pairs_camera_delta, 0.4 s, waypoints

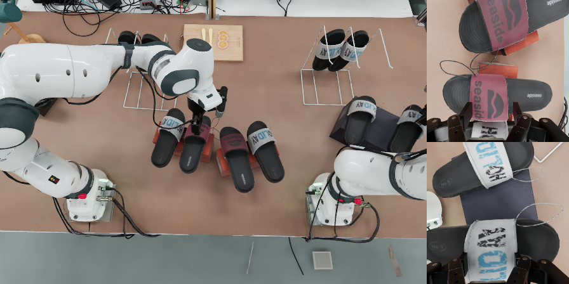R 801 -81 968, -19 52 83, 64 -58 51, 62. L -59 -60 949, -5 59 81, -14 80 -59, 65. Camera 1108, 1 -33 -95

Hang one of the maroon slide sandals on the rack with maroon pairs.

R: position x=+1 y=-1 z=+1 rotation rx=+0.3 ry=+0.2 rz=-0.1 grip=-40 | L: position x=+2 y=+1 z=+14 rotation rx=+1.4 ry=+1.0 rz=+1.8 grip=+24
